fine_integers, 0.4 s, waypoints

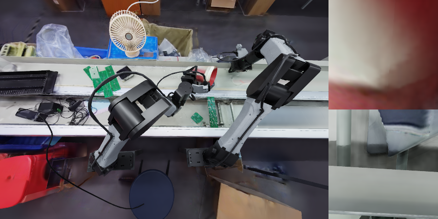R 488 -458 18, 26 0 -97, 3 -100 0, 19. L 408 -196 96, 83 -56 -2, -27 -37 -89, 73. Camera 63 -1 559, 31 -4 -95, -4 -100 3
48761,-45801,1772,-31144,-407,-4090,1900,40827,-19571,9602,-13389,15156,-19216,7278

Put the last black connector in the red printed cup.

46466,-43725,6916,-29945,698,-4127,0,40831,-19563,9623,-13401,15179,-19198,6055
